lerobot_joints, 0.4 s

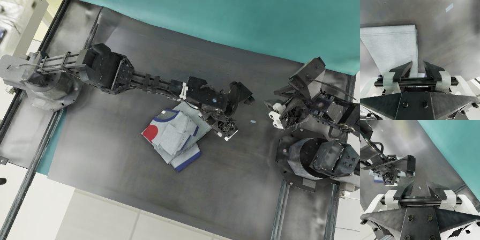R joints -18 -50 55 -12 49 19, 106 -254 212, 34 52 -79, 85 -53 1, 36. L joints 3 56 -50 -3 80 -55, 20 -130 47, -5 -8 -100, -53 -84 9, 32. Camera -167 -59 804, 22 6 -97, 29 -96 1
{"right_j1.pos": -17.7, "right_j2.pos": -50.2, "right_j3.pos": 54.7, "right_j4.pos": -11.9, "right_j5.pos": 48.5, "right_j6.pos": 18.9, "right_grip.pos": 47, "left_j1.pos": 3.0, "left_j2.pos": 56.3, "left_j3.pos": -50.3, "left_j4.pos": -2.5, "left_j5.pos": 79.6, "left_j6.pos": -54.7, "left_grip.pos": 42}

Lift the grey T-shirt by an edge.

{"right_j1.pos": -17.7, "right_j2.pos": -50.2, "right_j3.pos": 54.7, "right_j4.pos": -11.9, "right_j5.pos": 48.5, "right_j6.pos": 19.0, "right_grip.pos": 46, "left_j1.pos": 3.1, "left_j2.pos": 58.5, "left_j3.pos": -49.6, "left_j4.pos": -2.5, "left_j5.pos": 77.9, "left_j6.pos": -54.6, "left_grip.pos": 41}
